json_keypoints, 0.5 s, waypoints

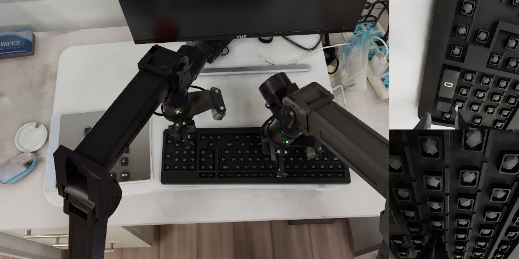R 317 -91 25, 0 24 -97, -100 2 0, 0. L 363 103 58, -7 -1 -100, -96 -26 7, 23. Camera 5 7 867, 40 7 -91, 0 -100 -8
{"right": {"points": [316.7, -119.8, 141.1, 326.9, -90.9, 24.6, 306.9, -90.5, 24.7]}, "left": {"points": [371.3, 103.7, 178.2, 342.1, 97.1, 60.0, 383.7, 108.4, 56.9]}}

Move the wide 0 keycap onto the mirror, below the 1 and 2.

{"right": {"points": [316.9, -116.9, 132.9, 325.1, -87.1, 16.5, 305.2, -86.9, 16.8]}, "left": {"points": [372.3, 85.2, 175.0, 341.4, 87.3, 57.1, 383.9, 87.3, 53.7]}}
